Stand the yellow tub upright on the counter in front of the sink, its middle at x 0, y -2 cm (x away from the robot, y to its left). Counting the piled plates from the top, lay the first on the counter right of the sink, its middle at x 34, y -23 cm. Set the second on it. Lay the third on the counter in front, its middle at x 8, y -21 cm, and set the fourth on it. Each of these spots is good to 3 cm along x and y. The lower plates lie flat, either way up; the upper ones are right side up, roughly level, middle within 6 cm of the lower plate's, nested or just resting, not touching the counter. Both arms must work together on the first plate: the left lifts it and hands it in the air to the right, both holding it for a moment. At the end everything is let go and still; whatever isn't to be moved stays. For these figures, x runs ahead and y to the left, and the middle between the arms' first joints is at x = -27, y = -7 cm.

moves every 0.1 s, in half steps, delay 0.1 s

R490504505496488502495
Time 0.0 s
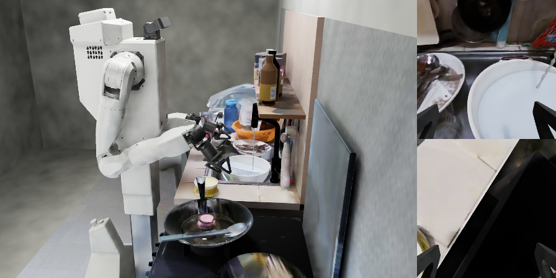C520 R520679632558581498542467416089e391677656 L532677749593535491490500400089e373669759

R481510510491476507495
R465516516483458514486e476500446 L504498502
R454520521478444516489e472496424
R450522523476440517483
R448524521476438519489
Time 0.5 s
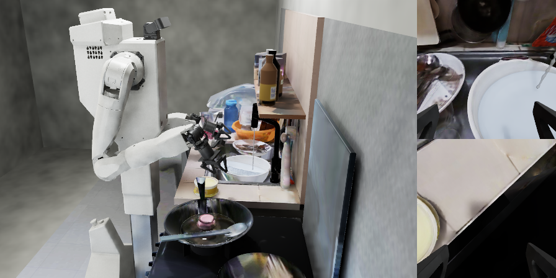C520 R515681636553585505564464432073e388677648 L532677749593535491490500400089e373669759

R449524513474438519484
R451522517474438519490e493476370
R450520519476438519483e501472367
R446522518472432519489e510466366
R446522518472430519484e517462370
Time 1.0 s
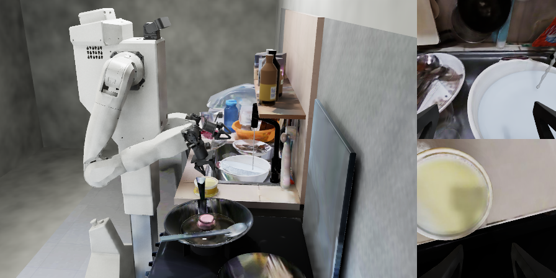C520 R502687644533594512594469485042e384673621 L532677749593535491490500400089e373669759

R444524518472430519490e526458377
R443526516475444515491e516460398
R447528513481460510500e506464419
R462522506491480507500
R478516500496494502500
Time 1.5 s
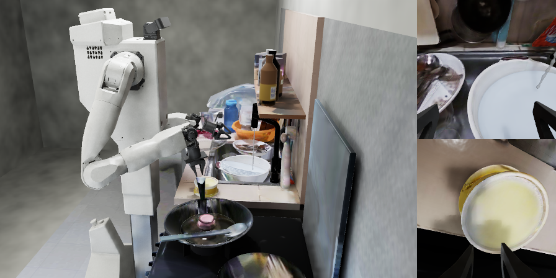C520 R490692651518598507593481530025e387665599 L532677749593535491490500400089e373669759

R490510501e503484468
R492508499e512480459
R495504490
R507498485
R501500494
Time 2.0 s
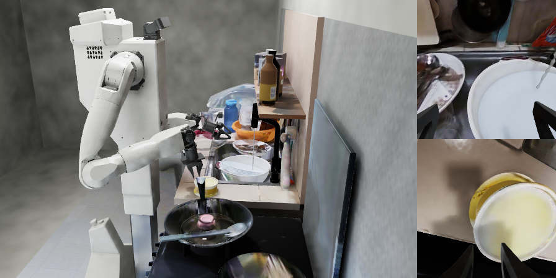C520 R487694652517598506593482531025e387662594 L532677749593535491490500400089e373669759

hold
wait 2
R494512499
R488524497
R484536498e490484477
R480544498e493482473
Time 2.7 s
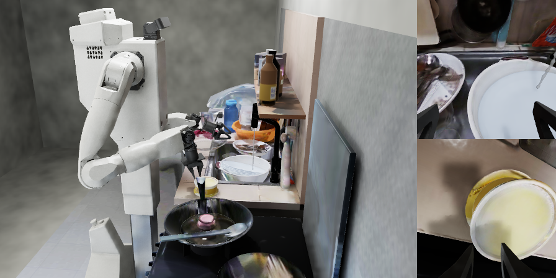C520 R487696652519598507593480531025e386662593 L532677749593535491490500400089e373669759

R489538493
R499528492
R498524498
R496520500e505492487
R496512502e508490483
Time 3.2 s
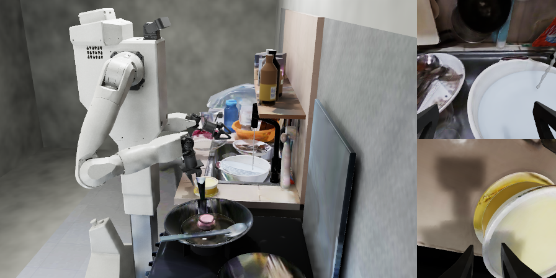C520 R486703651519598506593481531025e385660590 L532677749593535491490500400089e373669759

R494510501
R494510497
R494510497
R496508498
R494508499
R496508498
R496508498
R496508498
R496508498
R496508498500500502475 L489506495510506501500
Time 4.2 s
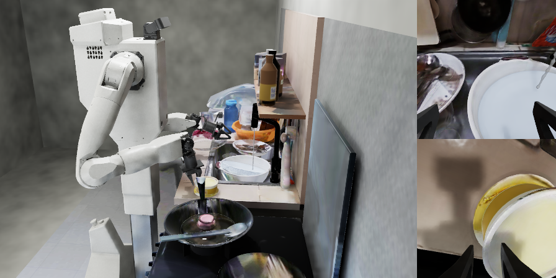C520 R486703651519598506593480532025e386659588 L532677749593535491490500400089e373669759

R496508498500500502475 L481510492522512502500
R490510497499500506486 L469516489537522504486
R492510497498500504488 L461522488545526505486
R492496497498500504488e514488480 L457524488549528505484
R492482497498500504489e519486474 L457522488547528505492
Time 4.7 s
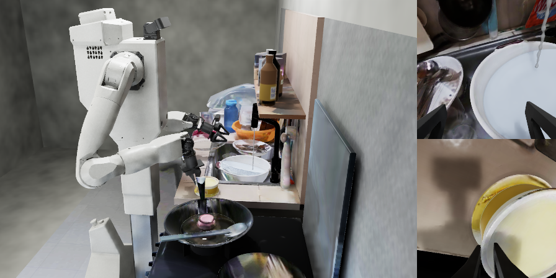C520 R487703652520598507592478532012e386659588 L528679747591539488478521405074e371666772

R492464499498498504490 L457522488547528505487
R498448504498496500492 L459522488547528505491
R500452538502480496492 L459522488547528505486
R506460564503468492492e551500487 L459520490547528505490
R503472584503456494492e566506495 L459518488549528505486
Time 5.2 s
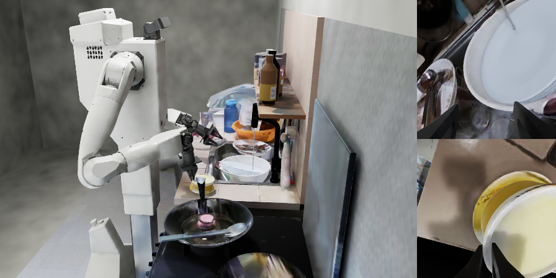C520 R482699653513599505592486536009e389657584 L518685742586549484456555429052e372658797

R503476592503448494492 L461518488549528505491
R510476594503446492492 L463518490547528505487
R509478604503446492492 L469512493546528501491
R505478606505448493492e580524534 L482506498534520501493e523484532
R505478604505450493492e584518532 L490502499520514500500e498498500
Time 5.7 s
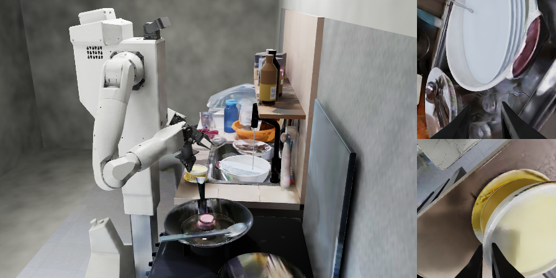C520 R477698675509599511567486573009e403661588 L506691738579559487440573468028e383649819

R510486581505458493492 L496498496508504499500
R518494562505470491492 L487508489
R514508537505486493492 L496502498e473510473
R508518517504494496492e525492491 Le464512463
R505514508e524488483 L496502496
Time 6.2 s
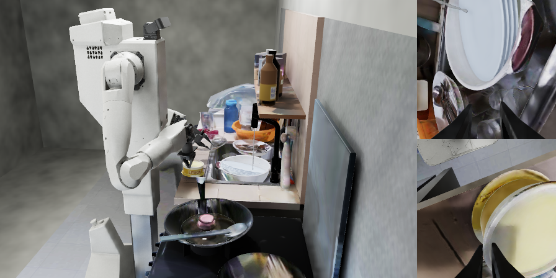C520 R476701693507599515541483590009e415664594 L506690739579560489439577480026e383650818

R512508499 L489508489
R514500495 L502498504e473508471
R508498499 L505496508e464512459
R506498499e517492490 L498502498
R506496499e517492490 L489508491
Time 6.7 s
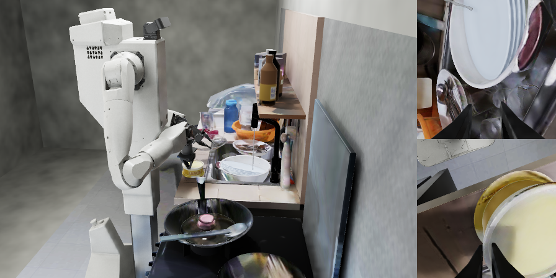C520 R476703694507598517540482590008e417663592 L506690739579560488439576479026e378652812

R510496495
R508496497 L507496507
R502496500
R502496500
hold
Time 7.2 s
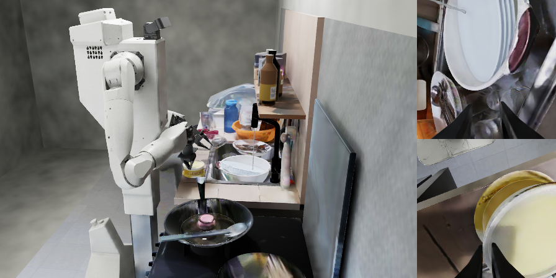C520 R477703694507598517540482590008e419662591 L505691738578561488438576479026e376652811

hold
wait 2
R500500500500500500517 L501508486
R500500500500500500517 L501518472
R500482502500500500515 L505534447e494536436
R500466502e527490491 L512540436e493548412
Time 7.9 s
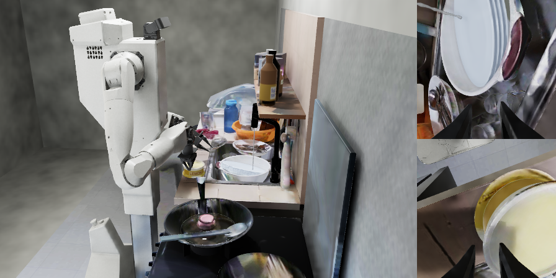C520 R477702693508598516540482590023e419661590 L504694734578561487438576480026e376654808

R507452491510506495500e514474464 L518538438
R523446471517510486500 L521532448
R527466449522516480500 L534518480e511526451
R507494455517512486500 L528506499e498516460
R501506452517512488500 L522506496
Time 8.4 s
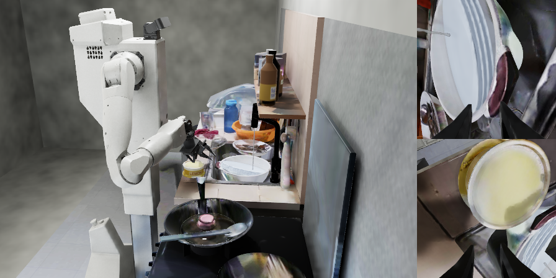C520 R483690689522593529543465583024e418655581 L510701725579561488438576480026e377663793

R503502468517510488500 L507508489
R505498469511508491500 L518510496
R502502476509506493500 L530508499e511514471
R503500488508506495500 L532508501e511516469
R495504490 L524506498
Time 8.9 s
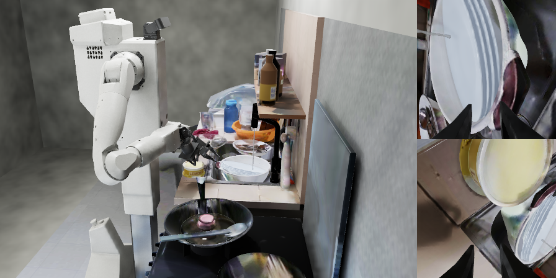C520 R485690682533586538544450575024e409646570 L515703724578561488438576480026e379666788

R496504496 L509506493
R496502502 L506502499
R496502502
Le495500490
Le495500490
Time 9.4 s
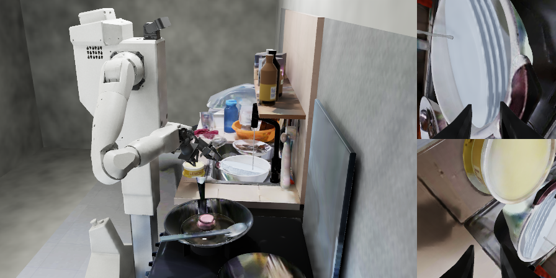C520 R485691681534586538545450574024e408645569 L517703723578561488438576479026e380667785

hold
hold
hold
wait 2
L510504499
L518508498
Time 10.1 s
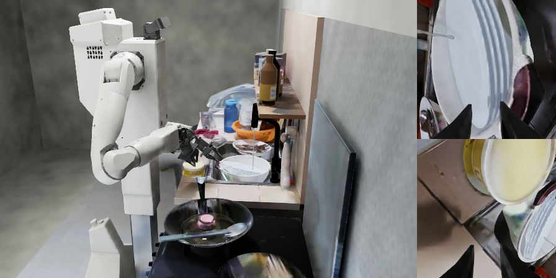C520 R485691681533586538545450574024e407645569 L517703723578561488438576479026e380667784

L522508498
L524502498
L520502498
L516504498
L514498499
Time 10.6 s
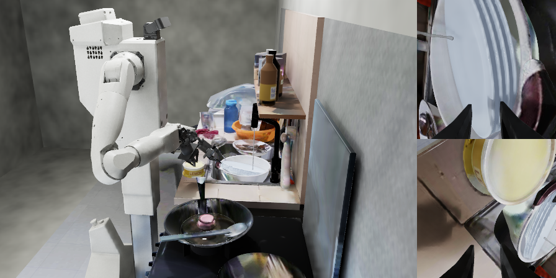C520 R485691681533586538545450574024e407645569 L521705723579561488438576480026e383669782

L514492501
L516488502500500496500e503504488
L519486504499498492500e499504486
L516492502501498488500
L518496500501498486500
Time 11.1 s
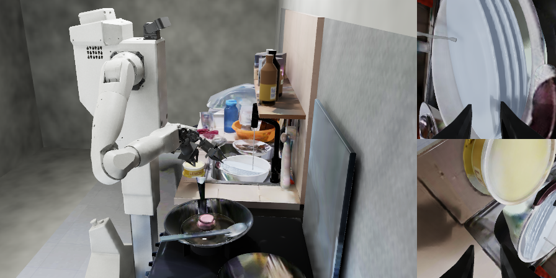C520 R485691681533586538545450574024e407645569 L524705723579561488438576479026e385670781

L518498502501496488500
L518496502501496488500
L516492502501498490474
L513490505501498494474
L515486507501498494489
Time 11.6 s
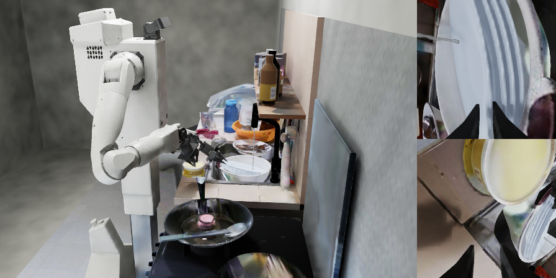C520 R485691681533586538545450574024e407645569 L526707723583555489444580478008e384670778

L513486505
L511488505
L511488505
L511488505
L508490503
L508490503
L508490503
L506492503
L504494504
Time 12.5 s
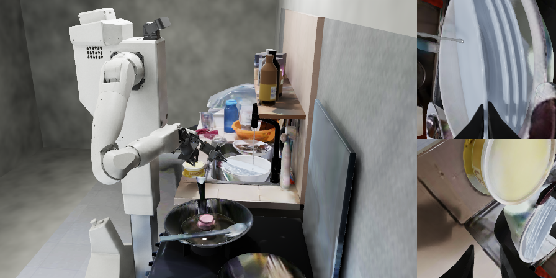C520 R485691681533586538545450574024e407645569 L527705723584554490445581478003e384670778

hold
hold
hold
R508496495509504493500 L496488502505508493498
R515494490519510486500 L490474505509514485498
R515496474524516479500 L487458507515526474498
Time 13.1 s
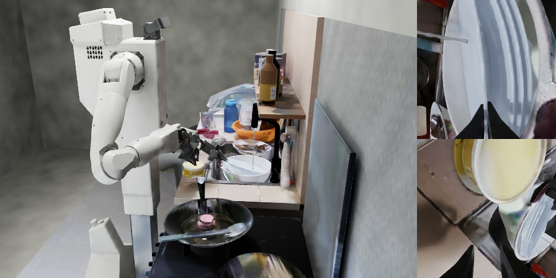C520 R486689682538582542544444570024e406644568 L527704724585552489447583481003e384670780

R515500466528518475500 L483446508519532468498
R515502466530520475500 L482450502519536468498
R513506467530520477500 L484452498517536470498
R515502468530518475505 L476462478511542475498
R515502470530518475505 L468470463506546481498
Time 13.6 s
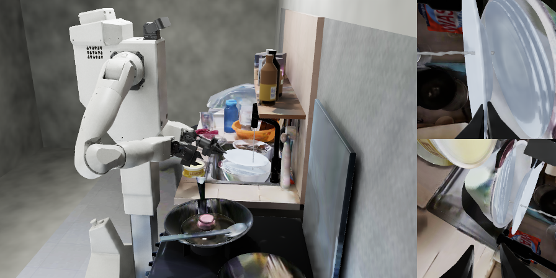C520 R493685676564555554536417542025e394636562 L524694725589533470467594505003e384663798

R515502472530520477500 L463480450501548488498
R515502472530520477500 L460484444497550490498
R510504481522514484500 L464482443495548492498
R507506489515510490500 L469482449497544492498
R504502496508504495500 L480484464497530494498
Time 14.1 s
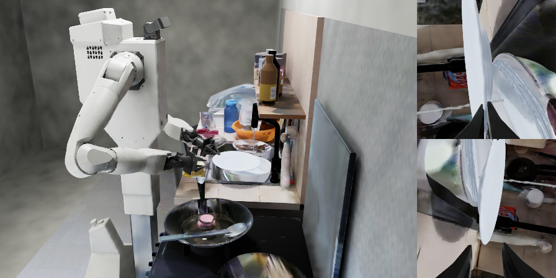C520 R497685670580527553522404516028e386635563 L515692712571527435480596518003e391657813

R504498498 L488486477496518496498
Re492504505 L495488488496508498498
Re492504505 L493488491494506499498
L493488493496502498498
R496502504 L495490494
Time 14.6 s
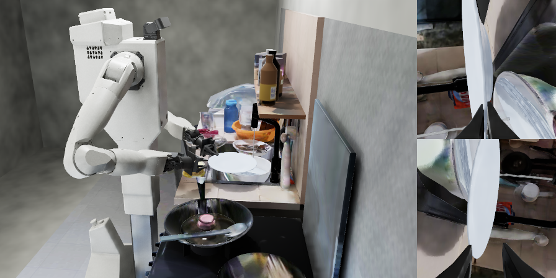C520 R499684669582524552520403513028e384636565 L513691708563526427484597520003e396656816

L495490492
L495490494
L498492496
L498494498
hold
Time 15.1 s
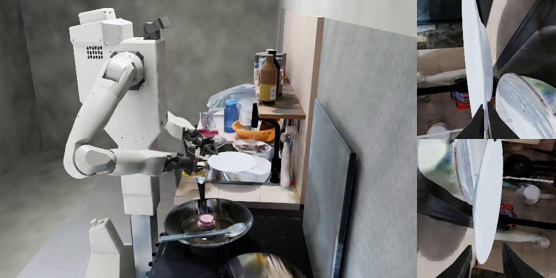C520 R498684670581524553520403513028e384637565 L512690708563525427484597519003e396656816

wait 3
R510510499502502500500
R522520500
R534526503504500500500
R545522507
R546516515
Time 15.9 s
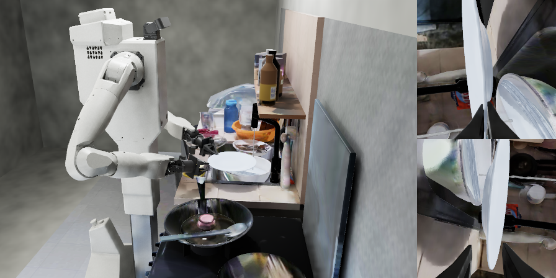C520 R502689670581524553521403512028e385640568 L512690708564525427484597519003e396656816

R542508522
R528504521502500498489
R522502516502500498489
R513502507500500500476
R506502501500500500483
